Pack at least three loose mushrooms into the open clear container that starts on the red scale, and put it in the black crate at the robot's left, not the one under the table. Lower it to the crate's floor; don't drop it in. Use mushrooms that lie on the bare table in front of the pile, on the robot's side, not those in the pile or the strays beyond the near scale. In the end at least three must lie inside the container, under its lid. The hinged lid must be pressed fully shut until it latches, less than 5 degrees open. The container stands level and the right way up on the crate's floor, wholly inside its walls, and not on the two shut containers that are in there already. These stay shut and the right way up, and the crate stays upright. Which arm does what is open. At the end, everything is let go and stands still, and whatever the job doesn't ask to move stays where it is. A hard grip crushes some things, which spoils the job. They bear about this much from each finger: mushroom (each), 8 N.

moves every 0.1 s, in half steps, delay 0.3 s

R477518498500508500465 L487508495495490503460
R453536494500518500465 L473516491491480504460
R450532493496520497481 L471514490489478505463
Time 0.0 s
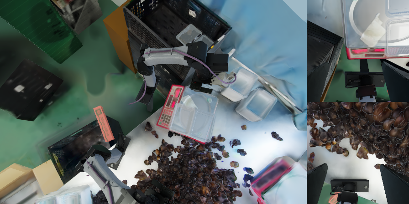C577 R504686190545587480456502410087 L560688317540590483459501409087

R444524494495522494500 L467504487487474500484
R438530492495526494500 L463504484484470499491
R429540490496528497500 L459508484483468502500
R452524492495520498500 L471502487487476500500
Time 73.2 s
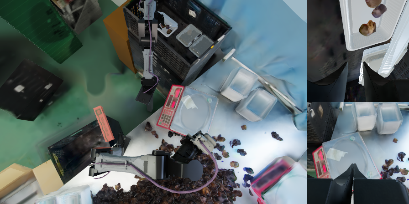C577 R549660258567527569572501430000 L515735443530593522565463567024

L488454508513500500500
L487454509513500500500
L488458508512500501500
L492466506509502500500
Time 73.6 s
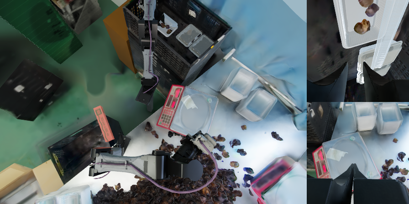C577 R549660258567527569572501430000 L515732444530593523565462566024

L498482501
hold
L501504497
L501504497
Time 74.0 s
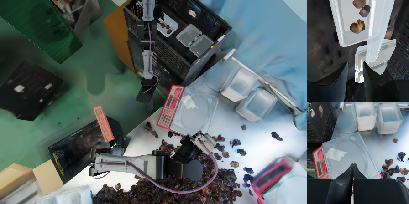C577 R549660258567527569572501430000 L513726446530591529565459564024

L502504499
L502504499
L500504500
L500504500
hold
L502504499
hold
L517504525499498498476
L532504551499496498476
L538508559499496498491
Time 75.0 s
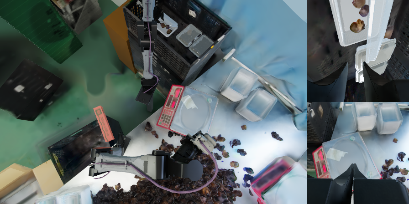C577 R549660258567527569572501430000 L513726445530591529565459563024

L547530559493494499500
L553540563491494500500
L543538557494494501500
L520556523495494503500
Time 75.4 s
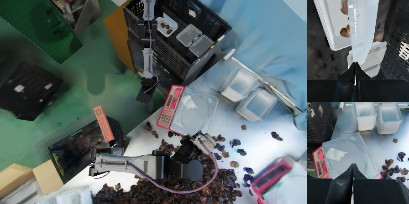C577 R549660258567527569572501430000 L515723453530590532564456563000

L498570496495494503500
L488584479493496504500
L483576466493496504500
L479554470
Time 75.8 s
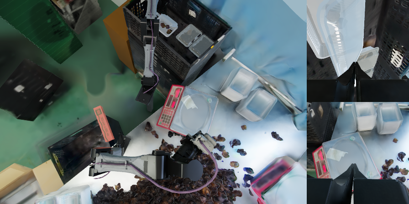C577 R549660258567527569572501430000 L521728460532589532563455563000

L474542475
L476538478
L481540478
L487536482
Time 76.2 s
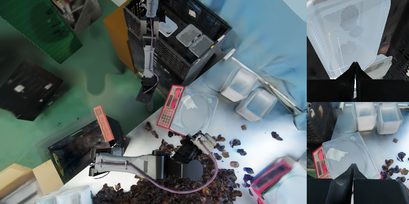C577 R549660258567527569572501430000 L519741456531591529562458566000

L489536481
L491526487
L493514490
L493478490
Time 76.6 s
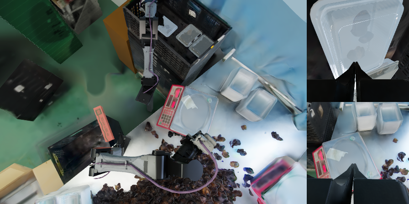C577 R549660258567527569572501430000 L517747454530591530562458566000

L493444490
L493398495504498509540
L492362511519496511540
L489356505530490521531
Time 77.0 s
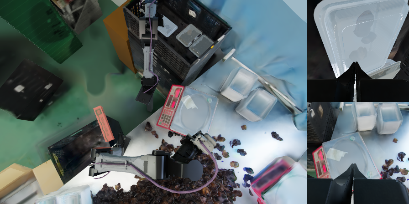C577 R549660258567527569572501430000 L516747452531591527562459567000

L489370496536486529506
L488390484535482534500
L490408476531480536500
L489432477527478536500
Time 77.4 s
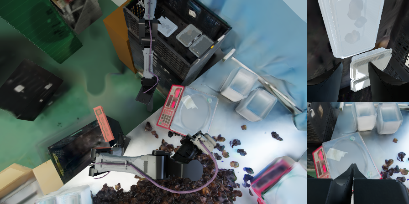C577 R549660258567527569572501430000 L515731451528591531563459566042

L484446481521476534500
L483474488512480525500
L486496494506486517500
L489512496501490511500
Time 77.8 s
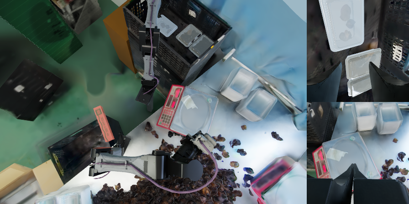C577 R549660258567527569572501430000 L514709448509585552566456561044

L496516495499494507500
L501512497500494504500
L503510496
L504506498
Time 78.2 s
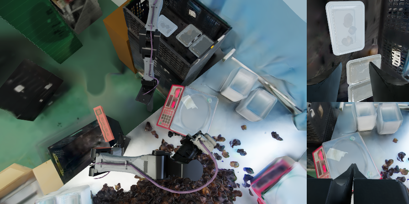C577 R549660258567527569572501430000 L512706448500583556566458563044

hold
hold
hold
hold
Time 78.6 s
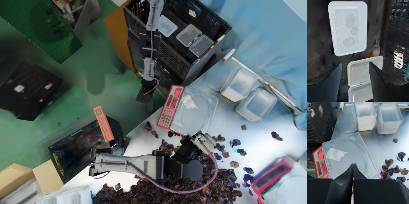C577 R549660258567527569572501430000 L512708447498583555565459564044

hold
hold
hold
hold
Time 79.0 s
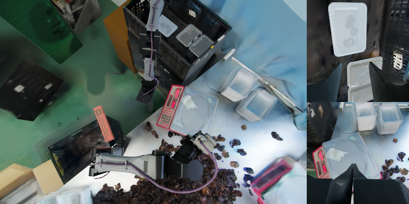C577 R549660258567527569572501430000 L512707447497583556565459564044

hold
hold
hold
hold
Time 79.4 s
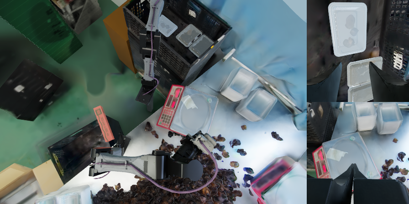C577 R549660258567527569572501430000 L512707447497583556565459564044

hold
hold
hold
hold
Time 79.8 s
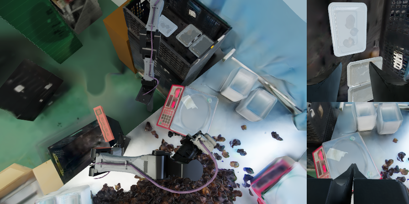C577 R549660258567527569572501430000 L512707447497583556565459564044

done
